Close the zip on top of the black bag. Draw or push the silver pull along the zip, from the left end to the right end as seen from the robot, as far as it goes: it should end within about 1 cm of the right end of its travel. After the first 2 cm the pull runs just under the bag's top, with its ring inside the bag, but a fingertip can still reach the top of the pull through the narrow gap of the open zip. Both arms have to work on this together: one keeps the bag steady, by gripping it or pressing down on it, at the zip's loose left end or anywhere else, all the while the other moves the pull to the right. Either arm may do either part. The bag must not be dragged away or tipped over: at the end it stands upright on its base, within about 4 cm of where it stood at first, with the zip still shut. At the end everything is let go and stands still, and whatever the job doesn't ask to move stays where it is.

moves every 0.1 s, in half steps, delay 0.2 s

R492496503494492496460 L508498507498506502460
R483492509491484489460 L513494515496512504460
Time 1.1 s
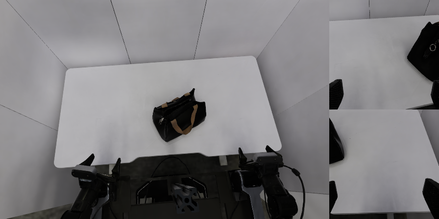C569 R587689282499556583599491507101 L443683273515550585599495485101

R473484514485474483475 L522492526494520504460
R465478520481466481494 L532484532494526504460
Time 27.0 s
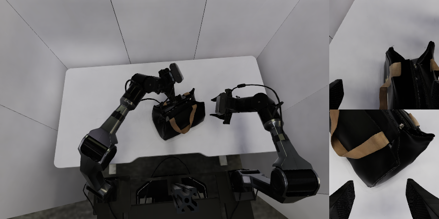C569 R551694327444579524511478597060 L514682347558575532537510408100

hold
hold
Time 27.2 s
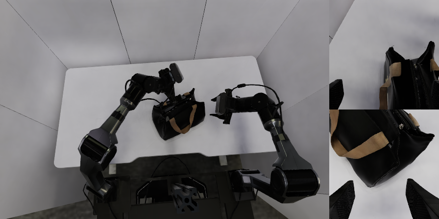C569 R551694327444579524511478597060 L514682347558575532537510408100

hold
hold
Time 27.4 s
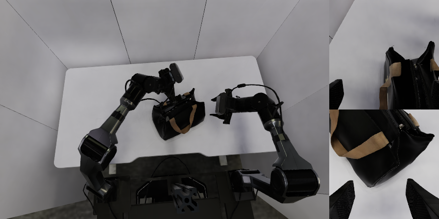C569 R551694327444579524511478597060 L514682347558575532537510408100

hold
hold
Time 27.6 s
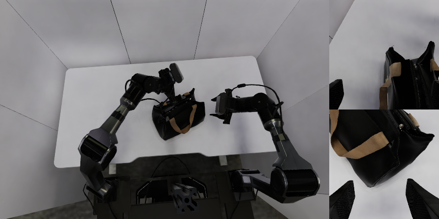C569 R551694327444579524511478597060 L514682347558575532537510408100

done
